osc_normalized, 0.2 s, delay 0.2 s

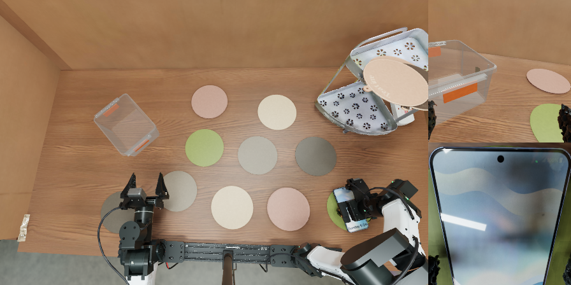R 167 -455 25, 0 -1 -100, 27 -96 1, 92. L 243 263 177, 99 4 -9, 5 -99 12, 92. Camera 152 -10 945, 27 7 -96, 3 -100 -6

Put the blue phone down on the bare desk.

[-0.003, 0.002, -0.014, 0.000, 0.000, 0.000, -1.00, 0.000, 0.000, 0.000, 0.000, 0.000, 0.000, -1.00]
